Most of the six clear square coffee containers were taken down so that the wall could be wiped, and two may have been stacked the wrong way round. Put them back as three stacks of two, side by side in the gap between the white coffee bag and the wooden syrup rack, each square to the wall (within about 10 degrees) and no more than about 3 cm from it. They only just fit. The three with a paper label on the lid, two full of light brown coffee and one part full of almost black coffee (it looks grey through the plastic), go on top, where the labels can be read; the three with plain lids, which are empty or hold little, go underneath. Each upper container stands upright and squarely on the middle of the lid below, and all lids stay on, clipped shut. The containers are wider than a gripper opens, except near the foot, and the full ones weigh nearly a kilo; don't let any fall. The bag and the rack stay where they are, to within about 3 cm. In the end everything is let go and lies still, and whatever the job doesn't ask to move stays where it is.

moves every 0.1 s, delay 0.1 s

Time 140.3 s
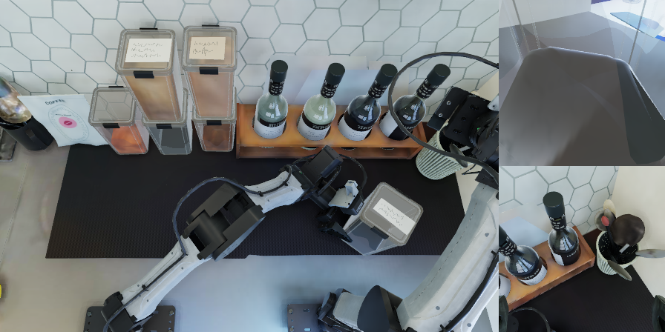C566 R605614325537567565588498452098 L582711305576528441439497421092

L502464502502500496490
L503466502503501494490
L504468502504502492490
L504473501504502492490
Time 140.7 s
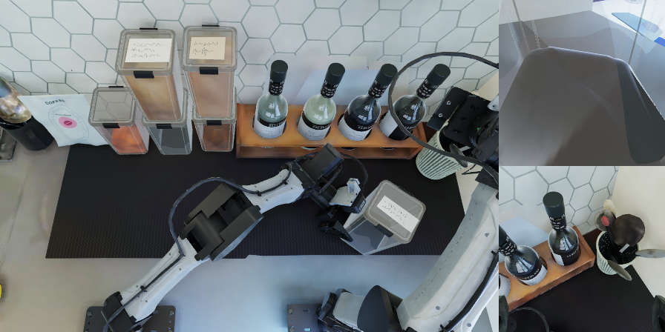C566 R605614325537567565588498452098 L582708305576530442441493419092

L504480501503502493490
L503488500502502494490
L502494500501502495490
L501497499500502497490
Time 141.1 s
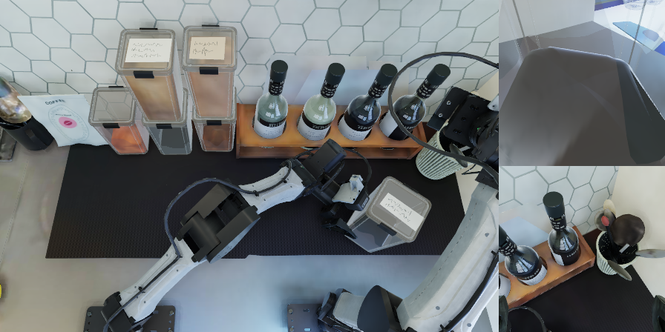C566 R605614325537567565588498452098 L583703305577529443441498419092

L501498499500502498490
L500500499
L500502499
L499505499
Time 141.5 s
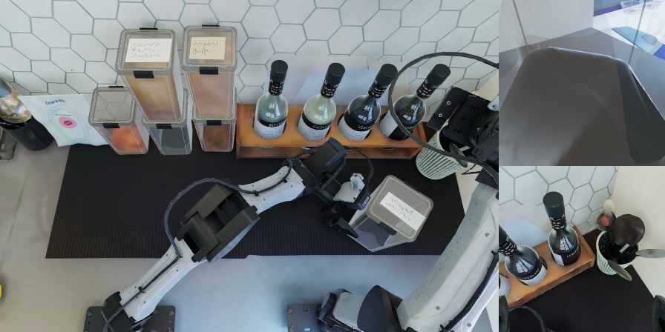C566 R605614325537567565588498452098 L583701305577527442440500420092

L499506499
L499506499
L499506499
L499506500
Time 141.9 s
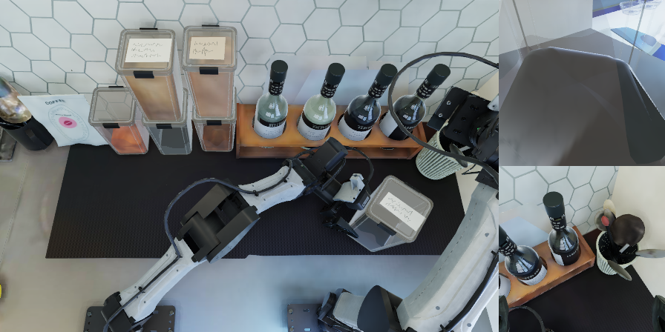C566 R605614325537567565588498452098 L583701305577527442439501421092

L491490502499497502490
L484475504499494502490
L468460508499490502490
L457444518502486499490
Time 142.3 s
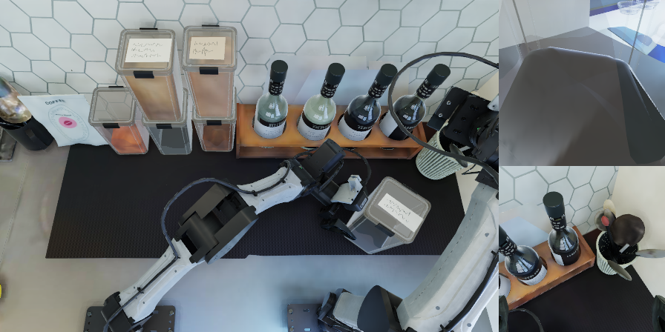C566 R605614325537567565588498452098 L580700303576527442440497420092

L456443525504484497490
L459453528505483497490
L464469524504484499490
L476490515502488502490
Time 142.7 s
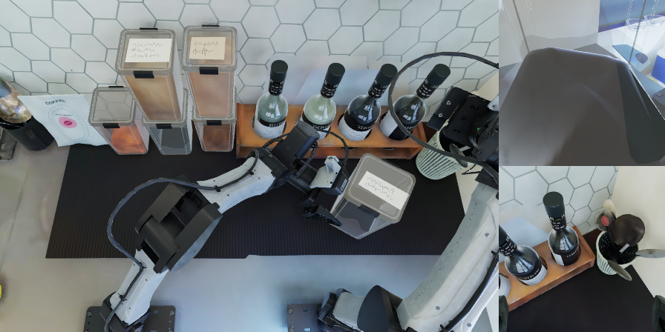C566 R605614325537567565588498452098 L565682309584525452450500413092

L475496513501487503490
L470495514501485503490
L463488515501484503490
L471484518503486501490
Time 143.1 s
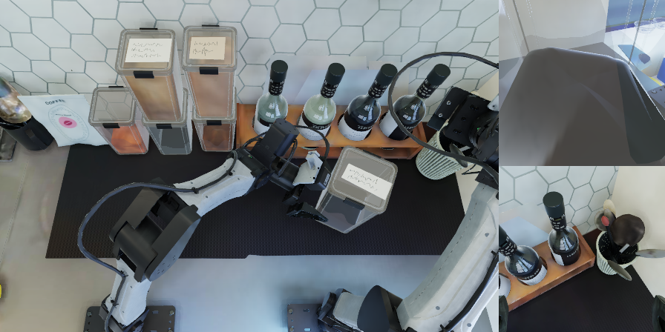C566 R605614325537567565588498452098 L556680310587526459458497409092

L471482519504485500490
L468487515503484501490
L462492513501483503490
L459490515501481503490
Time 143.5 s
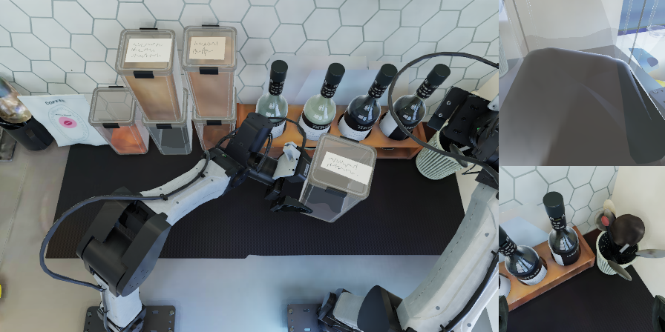C566 R605614325537567565588498452098 L545674313592525469468498405092

L458488518502480502490
L457490516502479502490
L458492515502479502490
L458494514501478502490
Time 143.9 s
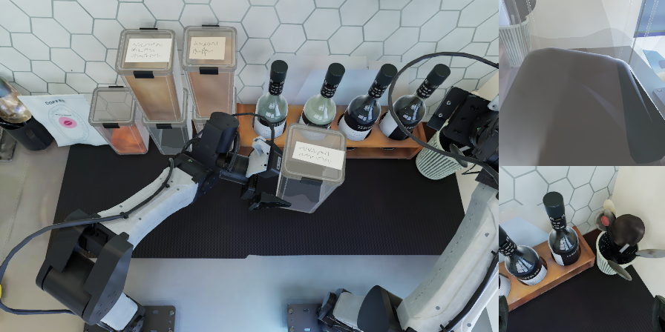C566 R605614325537567565588498452098 L531669315595526484484498401092

L457495515501478503490
L469499514501482503490
L468500513501482503490
L464503511499480503490
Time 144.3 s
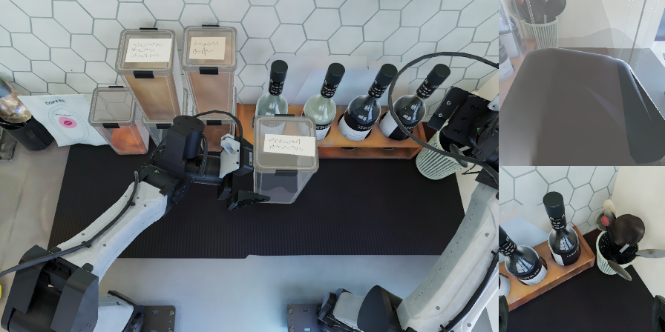C566 R605614325537567565588498452098 L518664317597525499499499400092

L458505510498478503490
L454502512498475503490
L454501512499475503490
L459505511498477503490
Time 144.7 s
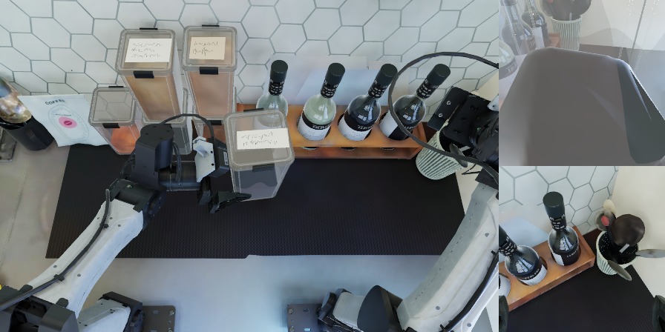C566 R605614325537567565588498452098 L506661316596525515516499401092

L457508510497476503490
L455510510496474503490
L460511510496476503490
L458509510497475503490
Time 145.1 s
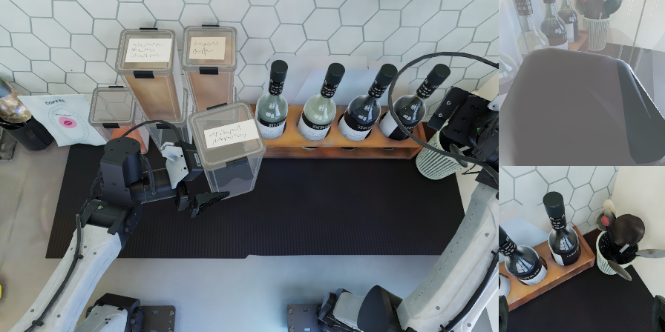C566 R605614325537567565588498452098 L493660316591525533534499406092

L456509510497474502490
L460511510497476502490
L458511510497475502490
L455510509497474502490
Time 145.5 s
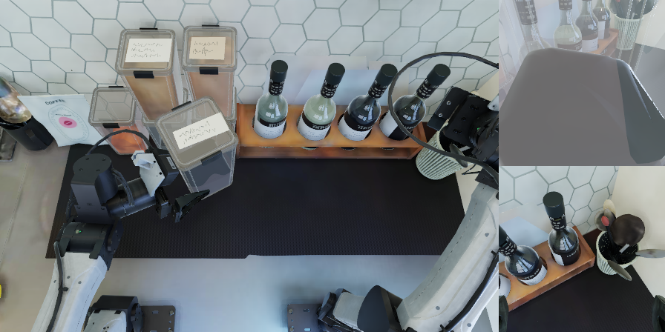C566 R605614325537567565588498452098 L482658314583525549551500414092

L462511510497477502490
L459510510498475502490
L457510510498474501490
L448510509498470501490
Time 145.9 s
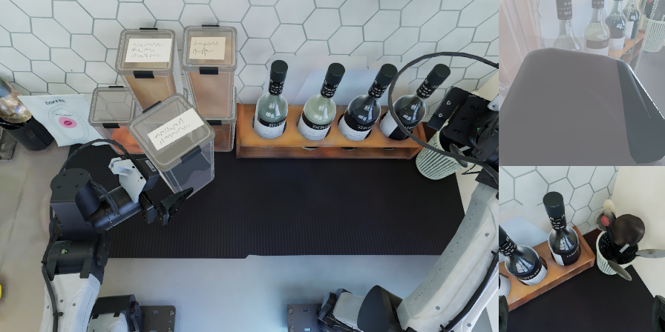C566 R605614325537567565588498452098 L472658313574525563565500424092

L444508510499468501490
L443506513499468501490
L443506515499468501490
L441505518499468501490
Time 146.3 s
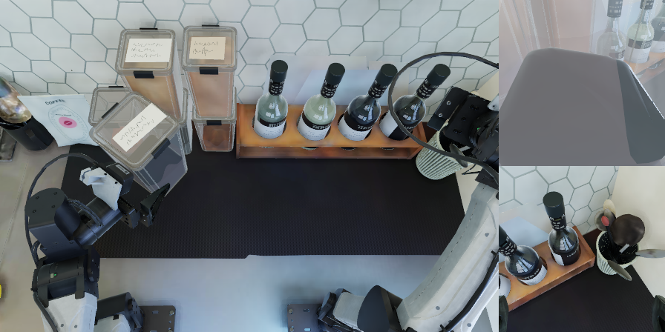C566 R605614325537567565588498452098 L458657313556523580582501442092

L440504519499468501490
L451503517500474501490
L449500519501474501490
L446496521503473501490
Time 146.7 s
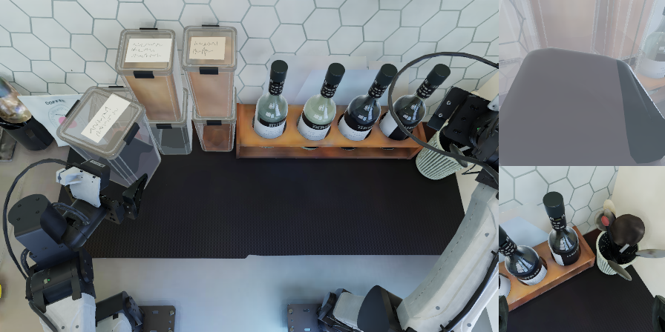C566 R605614325537567565588498452098 L447658315538525589592499462092

L446494521503473502490
L443489524505472503490
L442485527506472504490
L445481526507474505490
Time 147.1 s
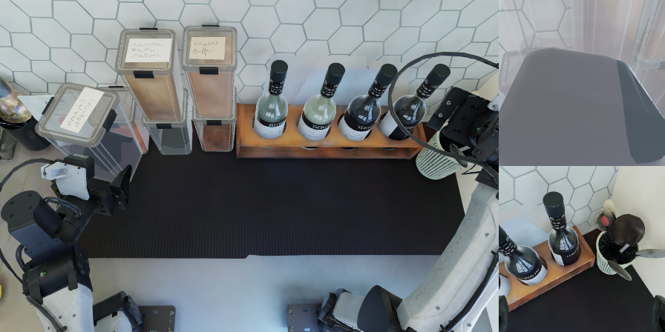C566 R605614325537567565588498452098 L437660319523528593597495478092

L450477531508475506490
L457472534509478507490
L461470537509479507490
L468471529510482507490
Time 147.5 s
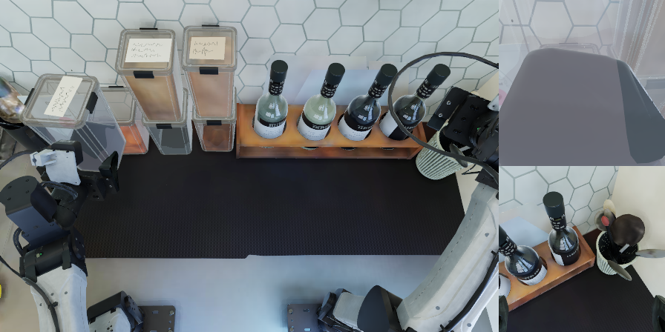C566 R605614325537567565588498452098 L429662325510532594599494492092

L474473525510485507490
L479474522510488507490
L483475523509490506490
L484476521509490506490
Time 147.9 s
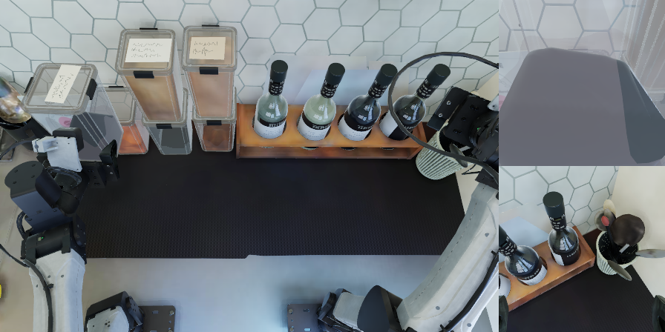C566 R605614325537567565588498452098 L428662331506533594600496495092

L484476519509490506490
L483476519509490506490
L482476519509490505490
L482476520509490505490
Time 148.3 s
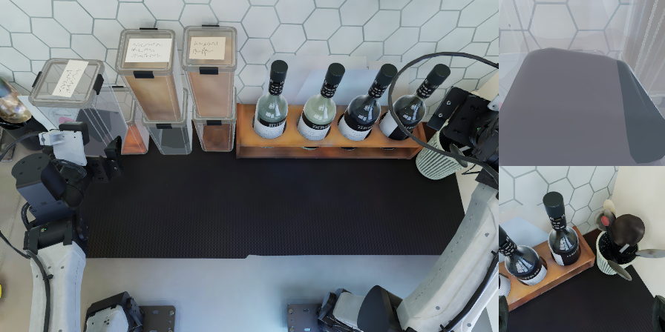C566 R605614325537567565588498452098 L430662333507534594600496494092

L482476518510490505490
L482475515510490506490
L481474513511490506490
L480474512511490506490
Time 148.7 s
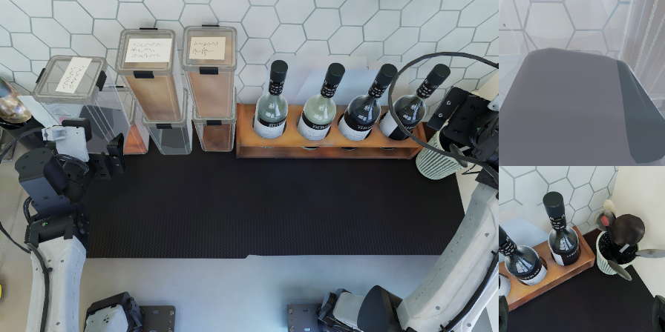C566 R605614325537567565588498452098 L430663335508535593600495493092

L480474512511490506490
L480475512510490506490
L481476511510490505490
L484478509509492505490
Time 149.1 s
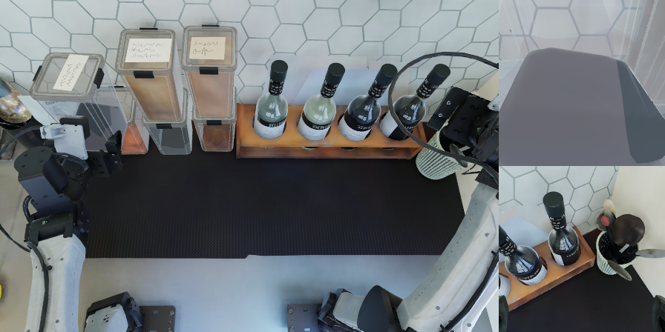C566 R605614325537567565588498452098 L429661336505534594600497496092

L488483506507494504490
L493487504505496503490
L496492502504497502490
L498496501
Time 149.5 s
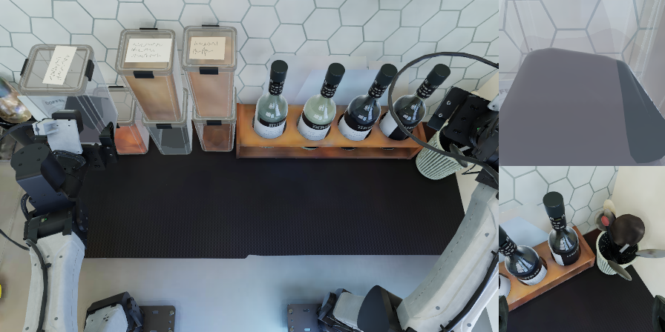C566 R605614325537567565588498452098 L426657338499528596600500501092

hold
L501502499
L501504499
L501504499
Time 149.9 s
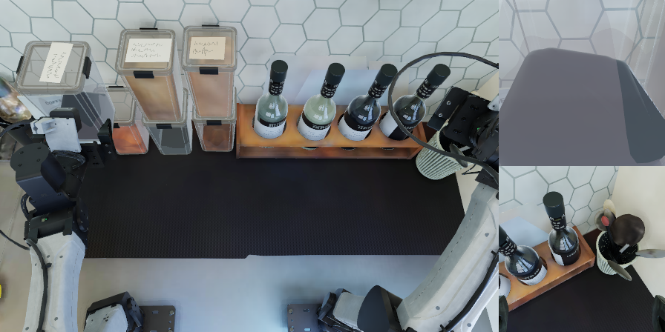C566 R605614325537567565588498452098 L425656339497526597600502503092

L501504499
L501504499
L501504499
L501504499
L501504499
L501502511500500499490
L501499524501499500490
L503500534
L502494538503498500490
L500486533506498501490
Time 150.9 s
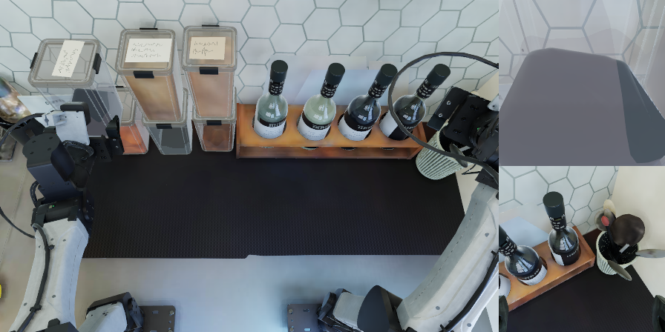C566 R605614325537567565588498452098 L427661345499530595600500501092

L498482528507498502490
L497482524507498502490
L498486522507498502490
L499491520506499501490
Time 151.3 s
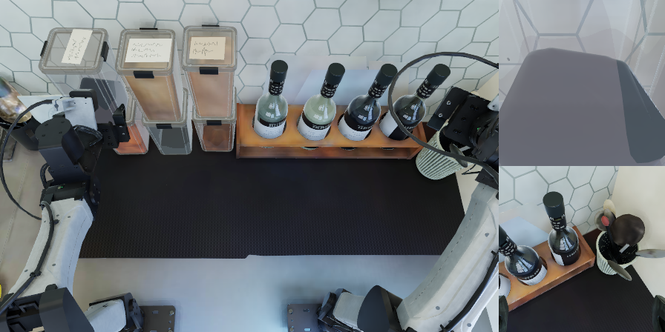C566 R605614325537567565588498452098 L429662353499529596600500501092

L499494518505499501490
L498496514505499501490
L498495510505499502490
L497492507506499502490
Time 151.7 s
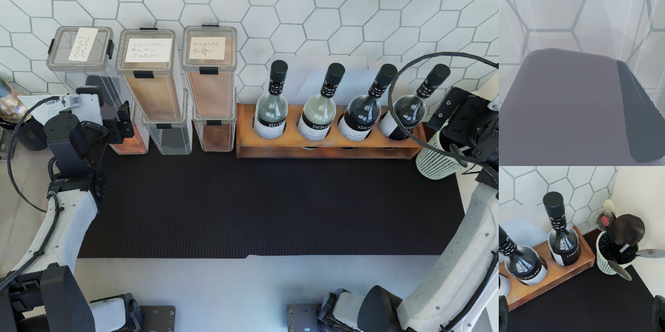C566 R605614325537567565588498452098 L429665357499529596600500501092

L497495504505499501490
L497500503503499501490
L498506502
L498512500
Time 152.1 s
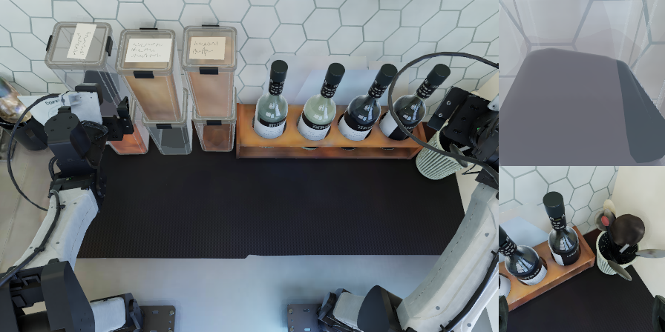C566 R605614325537567565588498452098 L429663358499525597600501501092

L498515499498499500490
L498515499497499500490
L498511500
L498508500
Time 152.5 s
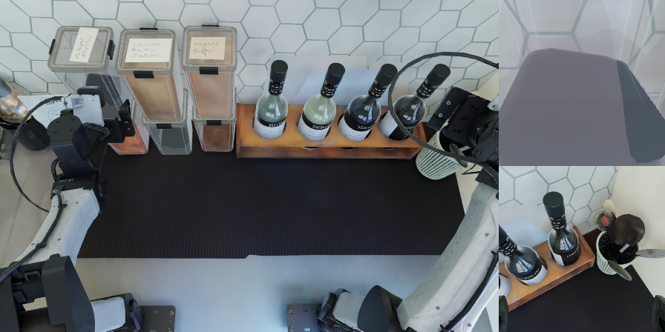C566 R605614325537567565588498452098 L429666358499526597600500501092

L498506499
L498506499
L498506499
L498506499
L499506499
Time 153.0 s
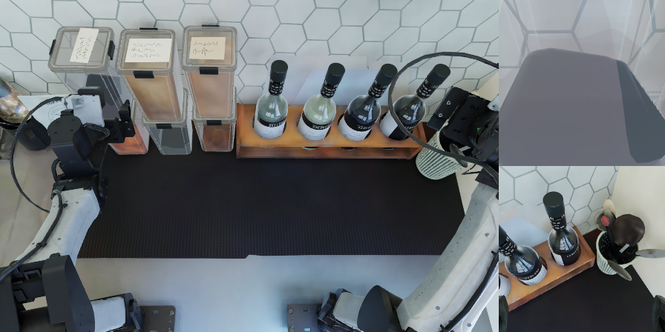C566 R605614325537567565588498452098 L429666358499526597600500501092

L499506500
L499505500
L499505499
L499505499
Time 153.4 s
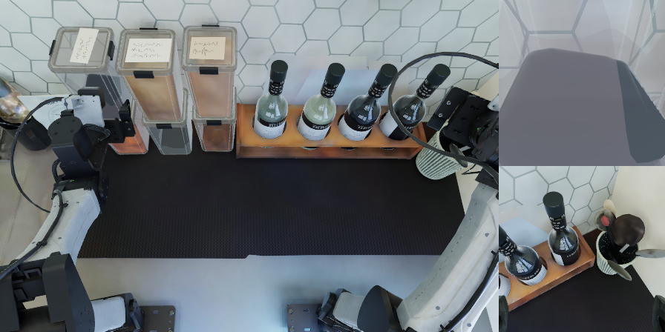C566 R605614325537567565588498452098 L429666358499525597600501501092

L499505499
L499505499
L500505499
L500505499
L499505499
L499505499
L500502499
L500500500500500500490
L500500500500500500514
L499500500500500500508
L500500500500500500507
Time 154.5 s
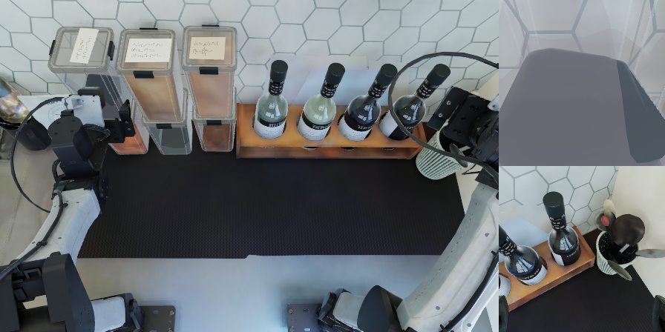C566 R605614325537567565588498452098 L429666359498524597600501501095

L501504499
L502508498496501499500
L502509498496501499500
L501511497496501499500
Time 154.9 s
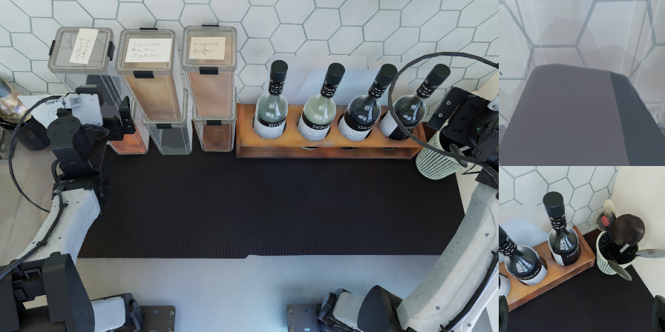C566 R605614325537567565588498452098 L428664359498521598600501502098

L500512497496501499500
L500512494496501499500
L502512491496501499500
L502513487496501499500
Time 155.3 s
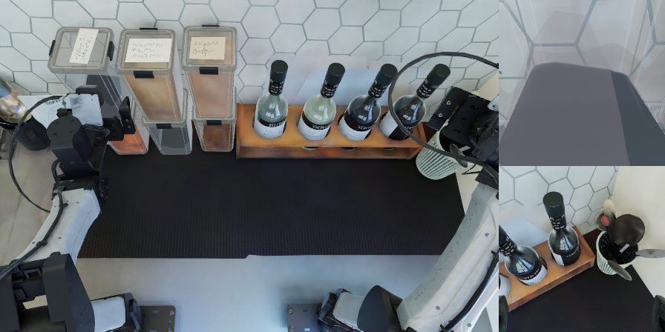C566 R605614325537567565588498452098 L428664359498522598600501502098

L502511483496501499500
L502507480497501499500
L502504479
L505505470496502499500
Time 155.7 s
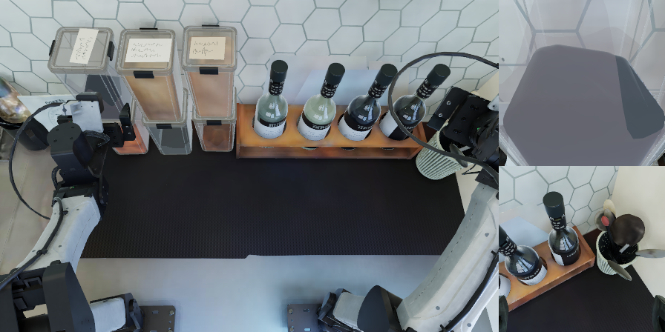C566 R605614325537567565588498452098 L428666355497523597600501503098

L507508462494503498500
L507509468494503498500
L506508471494503498500
L505511474494503498500
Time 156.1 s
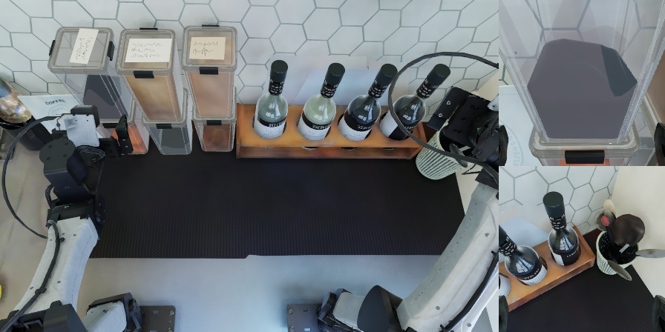C566 R605614325537567565588498452098 L429663346497523597600501502098

L505513472494502498500
L505511475495502498500
L504505474497502499500
L501501472499501500500
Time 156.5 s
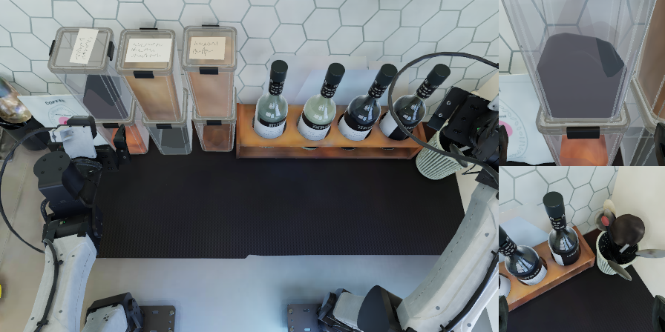C566 R605614325537567565588498452098 L429662339498523597600501502098

L502504478
L503507487497502499500
L504513495495502498500
L503516497494502498500
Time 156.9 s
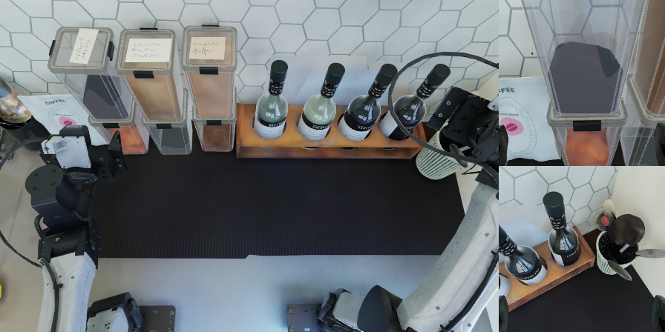C566 R605614325537567565588498452098 L429659333496520598600502503098

L503514497495502498500
L503513497496502498500
L502511498497501499500
L502508498
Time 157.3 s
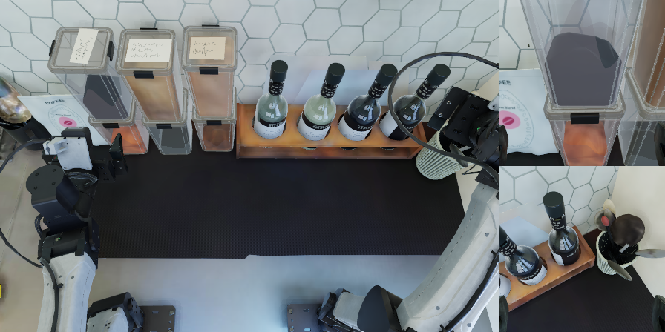C566 R605614325537567565588498452098 L429661333498523597600501502098

L501504499
hold
hold
hold
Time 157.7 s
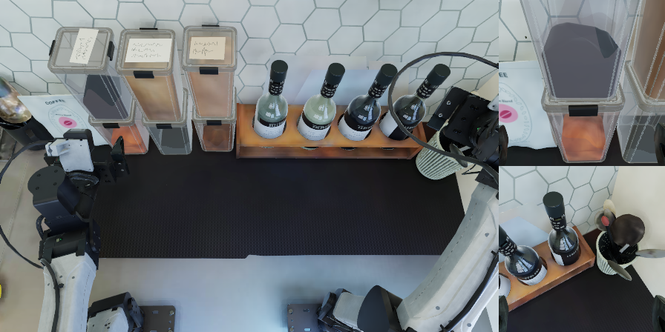C566 R605614325537567565588498452098 L430662332498525597600501502098

hold
hold
hold
hold
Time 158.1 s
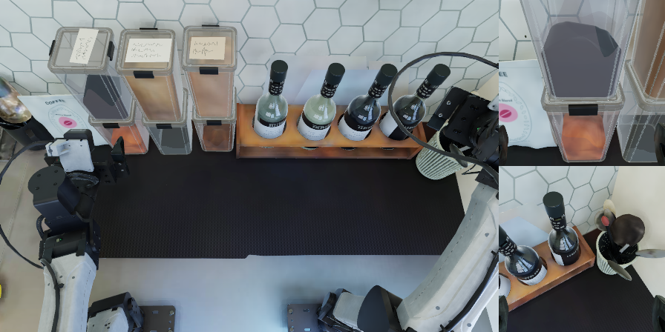C566 R605614325537567565588498452098 L430663332498525597600501502098

hold
hold
hold
hold
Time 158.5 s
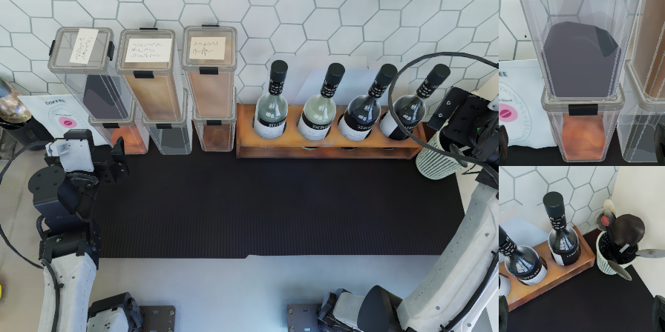C566 R605614325537567565588498452098 L430663332498525597600501502098

hold
hold
hold
hold
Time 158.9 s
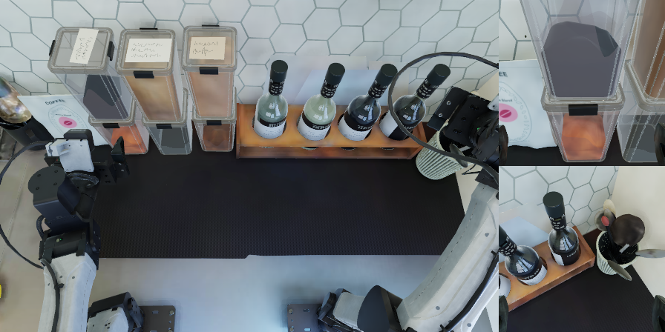C566 R605614325537567565588498452098 L430663332498525597600501502098

done
